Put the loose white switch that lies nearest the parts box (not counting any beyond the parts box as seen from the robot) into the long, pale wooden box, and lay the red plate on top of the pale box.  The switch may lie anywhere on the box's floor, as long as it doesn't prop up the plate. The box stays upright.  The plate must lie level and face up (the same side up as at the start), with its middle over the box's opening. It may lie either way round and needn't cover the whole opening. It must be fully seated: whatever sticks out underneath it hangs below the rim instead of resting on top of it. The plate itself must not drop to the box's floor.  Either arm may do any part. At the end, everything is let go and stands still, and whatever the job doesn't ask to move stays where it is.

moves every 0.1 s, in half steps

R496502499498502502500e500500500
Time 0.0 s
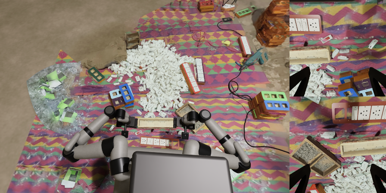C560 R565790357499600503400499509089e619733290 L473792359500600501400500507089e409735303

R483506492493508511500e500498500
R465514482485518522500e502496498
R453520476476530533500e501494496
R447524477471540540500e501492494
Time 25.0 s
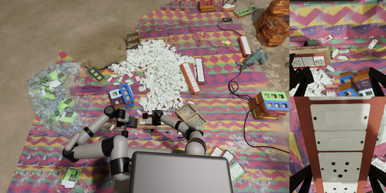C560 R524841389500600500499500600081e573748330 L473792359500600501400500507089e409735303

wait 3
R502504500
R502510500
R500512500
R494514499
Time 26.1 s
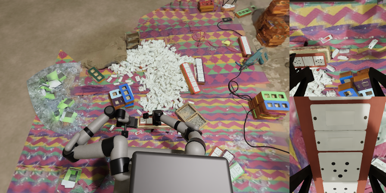C560 R525844390501600500500500600081e571749331 L473792359500600501400500507089e409735303

R496514501
R494514501
R494514499
R492512499
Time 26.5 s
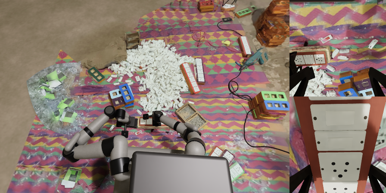C560 R525846389501600499501501600081e570751330 L473792359500600501400500507089e409735303

R494512501
R494512501
R494512501
R492510501
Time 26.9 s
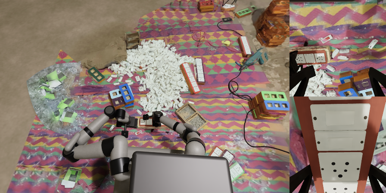C560 R525848389501600499501501600081e569752330 L473792359500600501400500507089e409735303

R494506501
R494502501
R494502499
R494502499
R496502499
hold
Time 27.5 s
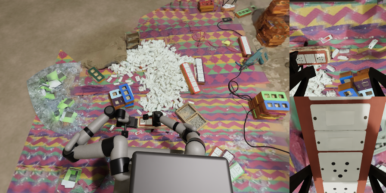C560 R525848390501600500501500600081e568752330 L473792359500600501400500507089e409735303

hold
hold
hold
hold
hold
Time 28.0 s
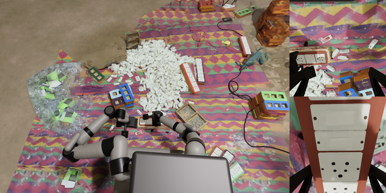C560 R525848390501600501501499600081e568752330 L473792359500600501400500507089e409735303

R500500500500500500514
R500500500500500500510
R500500500500500500509
hold
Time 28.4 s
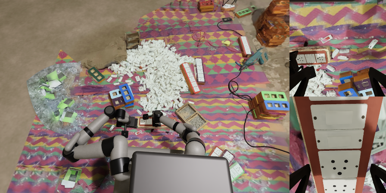C560 R525848390501600501501499600089e569752330 L473792359500600501400500507089e409735303

hold
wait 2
R500466498
R500432500
R504402499
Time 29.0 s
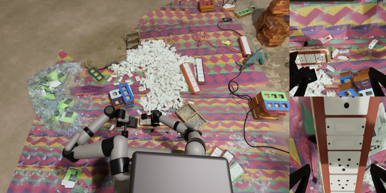C560 R521840389498600501499499600089e571749331 L473792359500600501400500507089e409735303

R521388507
R521432503
R516480502
R515508494
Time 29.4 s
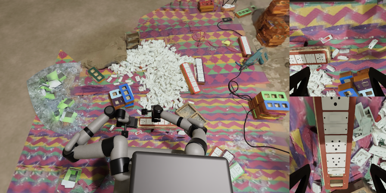C560 R522826392499600503499497600089e576741333 L473792359500600501400500507089e409735303

R513510490
R511508493
R511508495
R509506495
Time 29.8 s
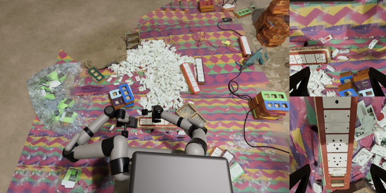C560 R523827391500600502499498600089e576742332 L473792359500600501400500507089e409735303

R507504495
hold
hold
hold
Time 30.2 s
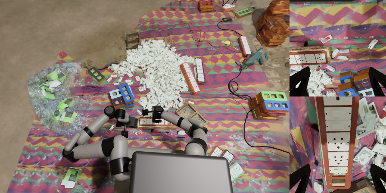C560 R524828391500600502500498600089e577742332 L473792359500600501400500507089e409735303

hold
hold
hold
hold
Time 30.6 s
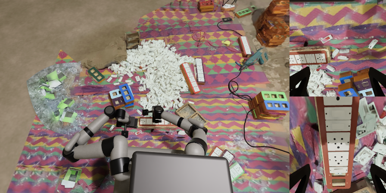C560 R524828391500600502500498600089e577742332 L473792359500600501400500507089e409735303

hold
hold
hold
hold
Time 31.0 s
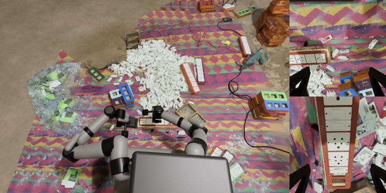C560 R524828391500600502500498600089e577742332 L473792359500600501400500507089e409735303

hold
hold
hold
hold
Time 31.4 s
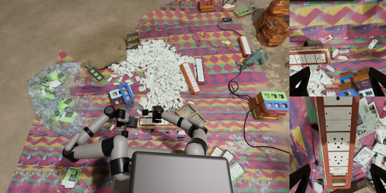C560 R524828391500600502500498600089e577742332 L473792359500600501400500507089e409735303

done
